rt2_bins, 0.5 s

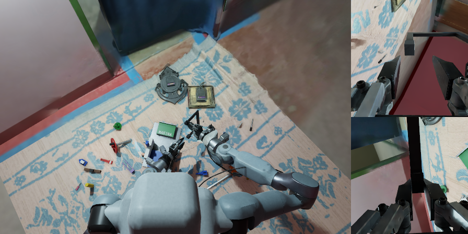R 464 -89 323, 67 61 -42, -46 -11 -88, 15. L 381 -65 240, 74 -60 -30, 45 11 89, 40. Camera 48 -24 1555, 35 0 -94, 0 -100 0

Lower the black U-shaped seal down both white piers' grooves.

0 129 131 131 129 128 127 255 128 128 128 128 128 128 151
